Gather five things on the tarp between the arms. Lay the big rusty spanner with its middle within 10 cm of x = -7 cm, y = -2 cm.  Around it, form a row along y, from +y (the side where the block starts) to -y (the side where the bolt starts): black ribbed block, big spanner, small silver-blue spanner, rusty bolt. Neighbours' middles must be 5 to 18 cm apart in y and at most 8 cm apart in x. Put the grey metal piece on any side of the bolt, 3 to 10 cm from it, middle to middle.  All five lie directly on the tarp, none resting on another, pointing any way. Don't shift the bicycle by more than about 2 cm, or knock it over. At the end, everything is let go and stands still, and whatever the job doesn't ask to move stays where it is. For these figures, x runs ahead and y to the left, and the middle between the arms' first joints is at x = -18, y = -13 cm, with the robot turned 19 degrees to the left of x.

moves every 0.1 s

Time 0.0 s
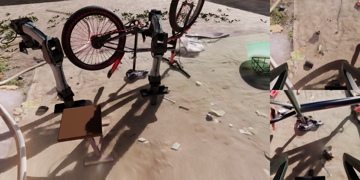C536 R530627593487589544597502525098 L329626535485588546596502528098

R505507497498504500500
R510515495497507499500
R519524491495513499500
R526525487495518499500
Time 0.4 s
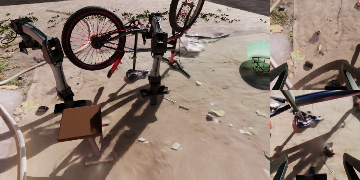C536 R533635591490592538598504519098 L329626535485588546596502528098

R524517488497517498500
R524516487497518498500
R526519486496520499500
R523516488497517499500
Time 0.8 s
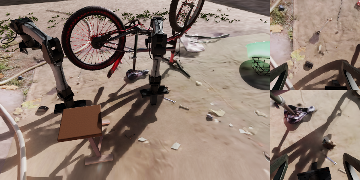C536 R539642587496595532600503503098 L329626535485588546596502528098

R524517487497518499490
R526519485496520499491
R521515487497517499495
R522516487498518499494
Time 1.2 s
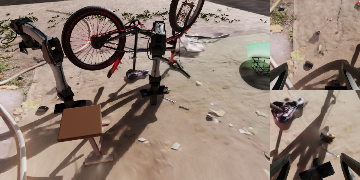C536 R546649582501597524599503485089 L329626535485588546596502528098

R524519485497520500494
R520514486498517500500
R520515486498518500493
R522519484498520500494
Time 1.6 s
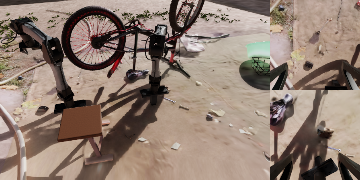C536 R551656578503598519595503469080 L329626535485588546596502528098

R518514486498517500500
R518516485497518500494
R521519484498520500494
R524526479496524501491
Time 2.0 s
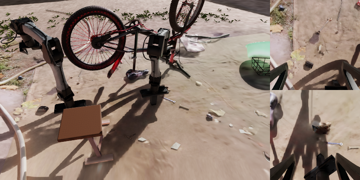C536 R558665572504599511585502448070 L329626535485588546596502528098

R524526478496525502494
R523525478497526502492
R522526478497526502494
R519528478496526503492
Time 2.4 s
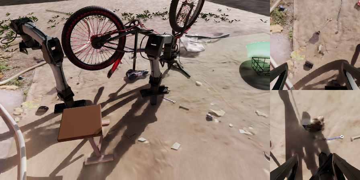C536 R564673565504600506571502429061 L329626535485588546596502528098

R518528478496526504494
R517530477496526505492
R516530477497525506494
R514529478497525506492
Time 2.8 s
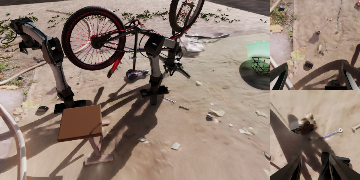C536 R571684557500600500545500411049 L329626535485588546596502528098

R513529479498525507495
R511529479498525507492
R510529479499525508494
R508529479499525508500
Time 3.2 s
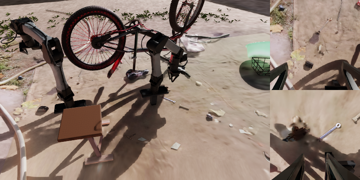C536 R575694549492600498520500402040 L329626535485588546596502528098

R508529480500525508500
R506529480500524508500
R505528480501524509500
R503527481502524509500
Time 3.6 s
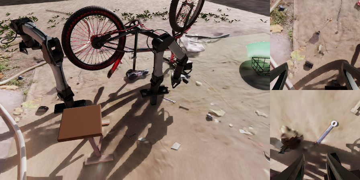C536 R578703543485599500496499400040 L329626535485588546596502528098

R502527482502524509500
R501527483503524510500
R500525484503523510500
R499517490503517507500
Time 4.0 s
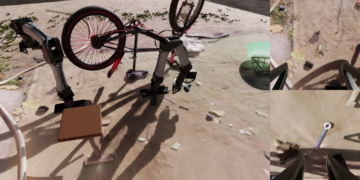C536 R579712536476597506471499404040 L329626535485588546596502528098

R498514493503514505500
R498512494504513504500
R497513493503513505500
R497511494503511505500
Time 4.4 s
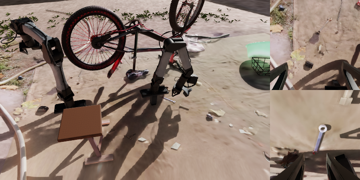C536 R578716533472595512458499409040 L329626535485588546596502528098

R498508497503508503500
R499507497503508503500
R498507497502508503500
R498508496502508503500
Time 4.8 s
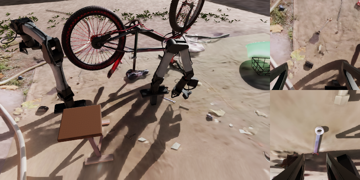C536 R578719532470594516451499413040 L329626535485588546596502528098

R499507496502508502500
R499505498502507502500
R498503500502504502500
R499502501501503501500
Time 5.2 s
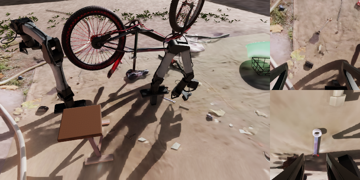C536 R577720531469593519446499416040 L329626535485588546596502528098

hold
hold
hold
R498503500
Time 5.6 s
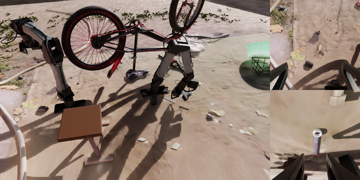C536 R578721531469593519446499416040 L329626535485588546596502528098

R495505500
R494505500
R495506501
R496507501
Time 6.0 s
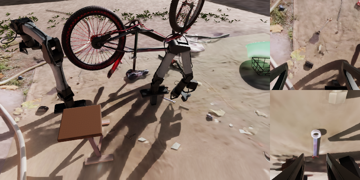C536 R576722531469593520445499417040 L329626535485588546596502528098

R496506501
R496506500
R497507501
R497507501
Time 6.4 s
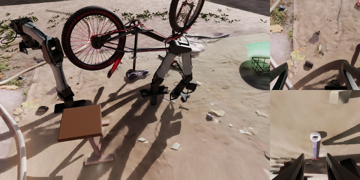C536 R576725531469593520445499417040 L329626535485588546596502528098

R497507500
R497507501
R498506501
R498505500
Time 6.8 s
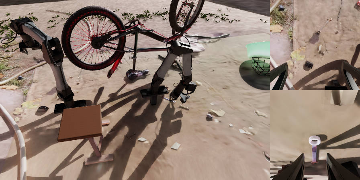C536 R575727531469593520445499417040 L329626535485588546596502528098

R499505501
R499505501
R499505501
R499505500
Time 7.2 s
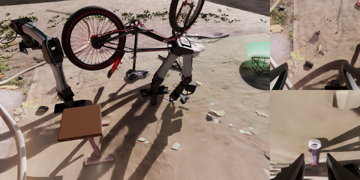C536 R575728531469593520445499417040 L329626535485588546596502528098

R499505500
R499505500
R499505501
R499504501
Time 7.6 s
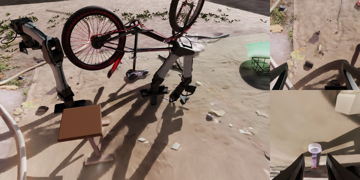C536 R575730531469593520444499417040 L329626535485588546596502528098

R499504500
R500500500
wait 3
R501501500500500499460
R501502500500500499460
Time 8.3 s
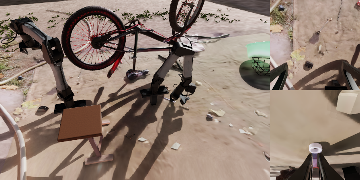C536 R575730531469593520444500417011 L329626535485588546596502528098

R500501500500500500485
R500501500500500500493
R500501499500500500493
R500501500500500500493
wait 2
R502492500500494501493
R504483501500489501493
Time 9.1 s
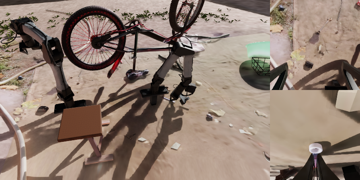C536 R575730531469593520444499417007 L329626535485588546596502528098

R510468510500481499493
R520457520501475495493
R519452534501473491493
R511454543501473490493
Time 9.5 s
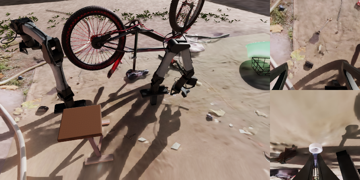C536 R574717539460591512467498406007 L329626535485588546596502528098

R494464540501477492493
R486474535501481494493
R482480528500485496493
R473484524500486497493
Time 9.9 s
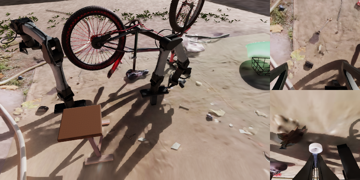C536 R569709549462593502491499400007 L329626535485588546596502528098

R468487522501486498493
R466489518501487499493
R463490515501487499493
R460490514501486499493
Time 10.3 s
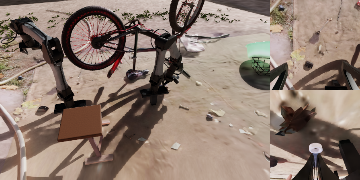C536 R560707554463593496506498400007 L329626535485588546596502528098

R465490511502488499493
R464491509502488500493
R461491507501487500493
R466492505501489500493
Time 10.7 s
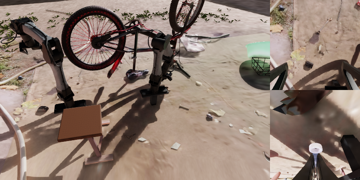C536 R546706558465593489526499404007 L329626535485588546596502528098

R465493504501489500493
R462493503501487500493
R468493502501490501493
R467494501501490501493
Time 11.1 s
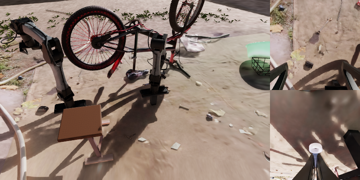C536 R536705558467593484540499408007 L329626535485588546596502528098

R463494500501489500493
R469495499501491500493
R468495500502491501493
R464495499502489501493
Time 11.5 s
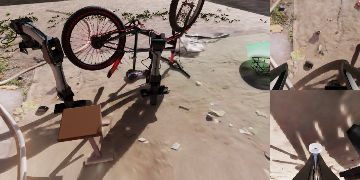C536 R525704557470593478554497416007 L329626535485588546596502528098

R469495499502491501493
R467495498502491501493
R463495499502489501493
R467495500502491501493
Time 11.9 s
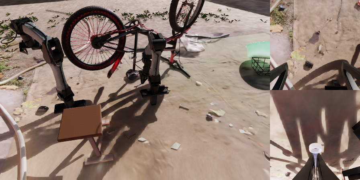C536 R515704555474593474566497425007 L329626535485588546596502528098

R465495501502491501493
R461496500502489501493
R462496500502489502493
R460496498501490502493
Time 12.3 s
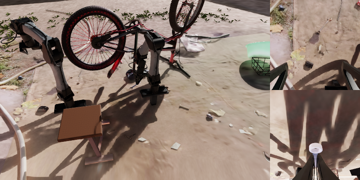C536 R504705553478593471576497435007 L329626535485588546596502528098

R458497496501489502493
R455497494501488502493
R454499493501488502493
R454500492501488502493
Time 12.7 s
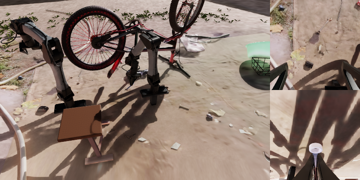C536 R493705551482593468584497446007 L329626535485588546596502528098

R453502490501488502493
R465499494501492502493
R466503493501491502493
R463507492501489502493
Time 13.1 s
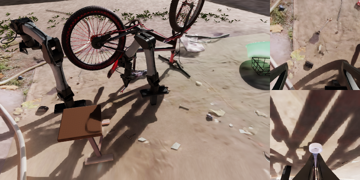C536 R481708547487593466591497458007 L329626535485588546596502528098

R457512488501486502493
R459516488501486502493
R461520489502486502493
R469517492501488501493
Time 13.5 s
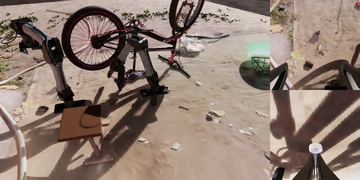C536 R471715544491593464595497470007 L329626535485588546596502528098

R474517494501488501493
R478517497502489502493
R480517498502488503493
R486509498502491503493
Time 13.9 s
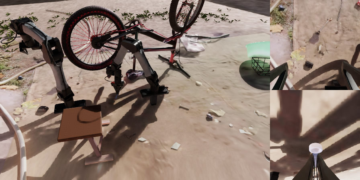C536 R465722541496593463598496479007 L329626535485588546596502528098

R487508500502491503493
R487507501502492503493
R488509501502492502493
R490508501502492502493
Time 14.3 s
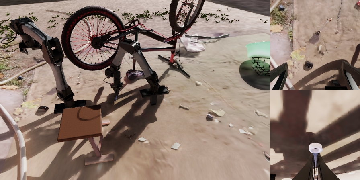C536 R464726541497593462599496484007 L329626535485588546596502528098

R490506501502493502493
R490505502502493503493
R490505502502493502493
R490506502502492502493
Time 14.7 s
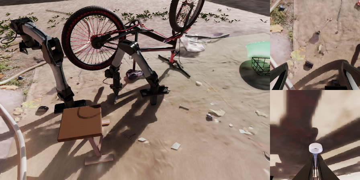C536 R463728542498592462599497488007 L329626535485588546596502528098

R491505501502493502493
R493502501502494502493
R494499500502495502493
R493498501502496502493
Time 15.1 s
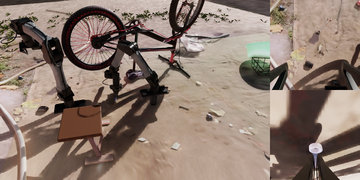C536 R462729542499592461599497490007 L329626535485588546596502528098

R493498501502496502493
R493498501502496502493
R493498501502496502493
R493499501502497502493
R493499501502497502493
R493499501502497502493
R493498501502497502493
R493498501502497502493
R494498501502497501493
R494498501502497501493
R493499501502497502493
R493499501502497502493
R494498501502497501493
R494498501502497501493
R493499501502497502493
R492499501502497502493
R494498501502497501493
R494498501502497501493
R493499501502497502493
R492499501502497502493
R494498501502497501493
R494499501502497501493
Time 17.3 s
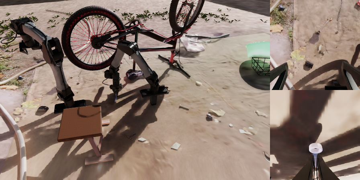C536 R462729542499592462599498490007 L329626535485588546596502528098

R493498501502497502540 L498507506500502500500
R493498501502497502540 L497514512499504500500
R494498501502497501531 L495524519498507499500
R494498501502497501507 L495532525497509498500
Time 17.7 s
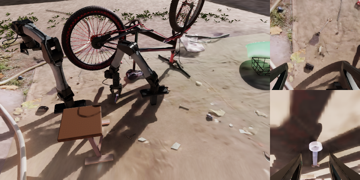C536 R462729542499592462599498490051 L327630540487588546597502525098

R493498501502497502500 L494534525497510498500
R494492501503498502500 L495535525497510498492
R496486500503499502500 L496534526497511499492
R497480500504501502500 L497536527497512500500
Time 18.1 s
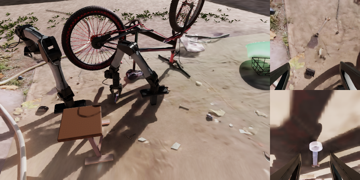C536 R462729542499592462599498490052 L325639547492589545598501517090

R497479500504501502500 L498527519498509500500
R501469501505503502500 L498528518498509500491
R506461502505506501500 L498529521499509500491
R510454503506508501500 L498536525498511499495
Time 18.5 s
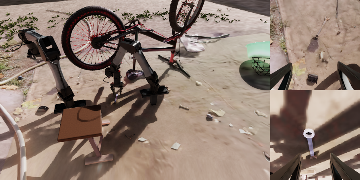C536 R465722541497593463599497486052 L323649556495589544600501508082

R505463505506507502500 L500531518497509498500
R512468508506508501500 L501530518498509499491
R523470510505510500500 L501530521499510500491
R531466514505513499500 L501536525499511500495
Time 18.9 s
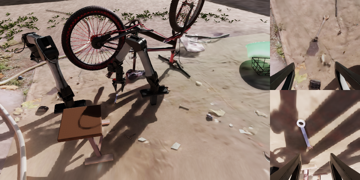C536 R470713542495594466597497477052 L322659562499590543600501500073

R520471514506510501500 L502531518498509499500
R523479515506510501500 L503532517498509498491
R532485515505511500500 L502531519499509499491
R540485517505513499500 L502538524499510499495
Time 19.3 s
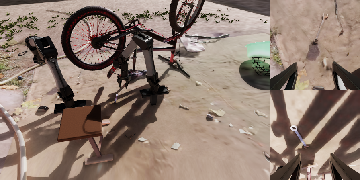C536 R479707546490595469593498464052 L322669569502591541600501493064

R529486514505509500500 L504531518499509499500
R529491513505509500500 L505532517499509499491
R534496514504510499500 L504532518500509499491
R541498516505511499500 L505539522499510499495
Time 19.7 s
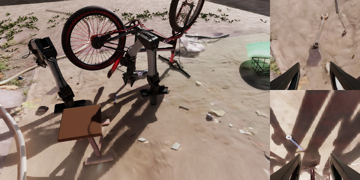C536 R488706549488595472588497453052 L321677574504591541599501487055

R530497514505507500500 L506533516498509498500
R530499512506506500495 L506531517499509499491
R534501512505507500495 L503529521501509500491
R541503514506509499500 L503534525501510500495
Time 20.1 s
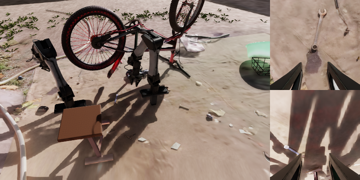C536 R499707552485595474581497442048 L323689579508592537598499480046

R529501512506505499500 L503526520501508500500
R527501511506504499500 L503524521501508500500
R530501511506505499500 L502523524502508501500
R537502511505507498500 L502531528502509501500
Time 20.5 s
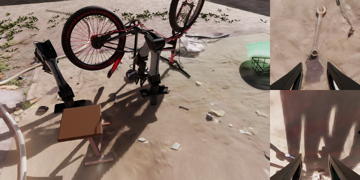C536 R509708554483596478573497432048 L324699584511593535597498474045

R527501509505503499500 L504526520501508501500
R527501508505503498500 L505527519501508501500
R531500508506505498500 L504526522502508501500
R536500508506507498500 L504530525502509501500
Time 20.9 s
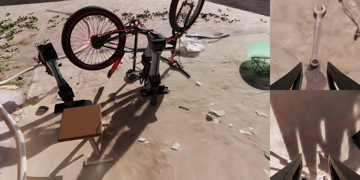C536 R519710556482596480566497425048 L326709589513593533595498468045

R540500507506508497500 L507533523500509501500
R542499506505509496500 L508531522500508501500
R535498504505506496500 L505521519502506501500
R536497502504506496495 L503515515502505502500
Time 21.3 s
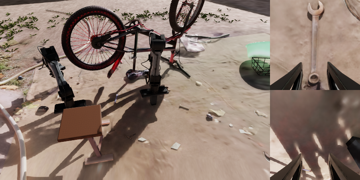C536 R532710558480597487551499414046 L329721595517594530592496462045

R540497500504507496495 L501511513502505502500
R534497500504505496500 L500508512502504502500
R535495496503506495500 L500506510501503502500
R538494494503508495500 L499503507501503501500
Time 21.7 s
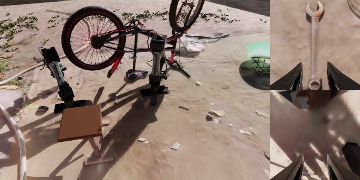C536 R541710558480598491541500409043 L330723597517594530592496460045

R534495494502507495500 L498501506502502502500
R535495492502507495500 L498501505
R539494490502509495500 L499502503
R536494492502507495500 L499502502
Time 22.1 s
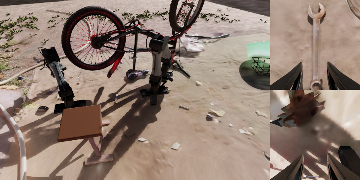C536 R553710554481598495524500403043 L330723598516594531592497460045

R536494490502507494500 L499502502
R540494488502509494500 L499502502
R537494489501508494500 L499502502
R537496486501509494500 L499502502
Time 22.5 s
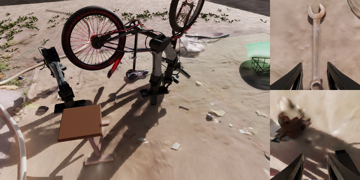C536 R563710550483599499509500400043 L330723598516594531592497460045

R537499480500510494500 L499502502
R534500480499510495500 L499502502
R534501478499509494500 L499502502
R535503474499511493500 L499502502
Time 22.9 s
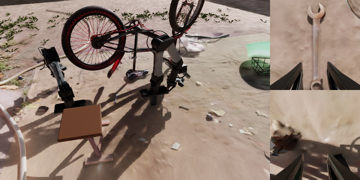C536 R570711543484599501494500400043 L330723598516594531591498460045

R533503473499510494500 L499501502
R530504470498510494500 L499500502
R530505468498511494500 L499499502
R530505467498511494500 L499499502
